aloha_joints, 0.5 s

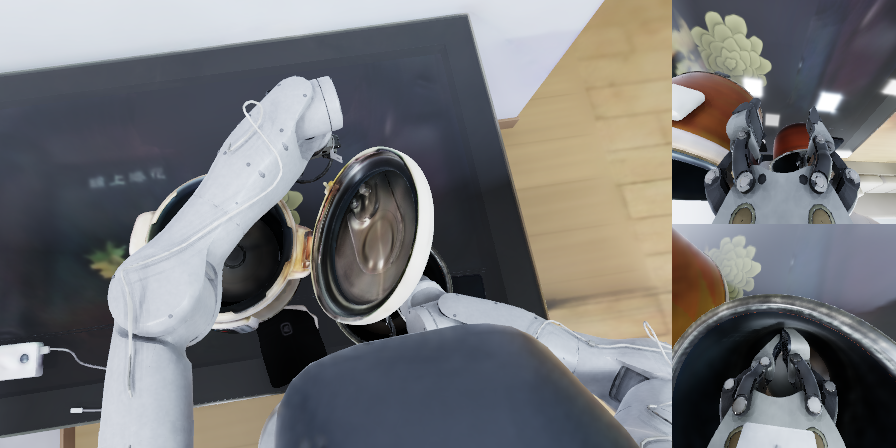R joints -61 -45 22 -117 -24 51 15, 381 -79 84, 68 28 -67, 17 -96 -23, 0. L joints 0 -91 -2 -40 -6 49 -69, 562 22 188, 14 -2 -99, 17 -99 5, 58. Camera 189 33 1027, 27 -4 -96, -15 -99 0
[0.001, -1.592, -0.040, -0.700, -0.096, 0.851, -1.201, 0.48, -1.057, -0.783, 0.390, -2.043, -0.420, 0.894, 0.259, 0.00]

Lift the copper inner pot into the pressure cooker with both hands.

[0.001, -1.592, -0.040, -0.700, -0.096, 0.851, -1.201, 0.48, -0.991, -0.866, 0.477, -1.886, -0.450, 0.790, 0.379, 0.00]
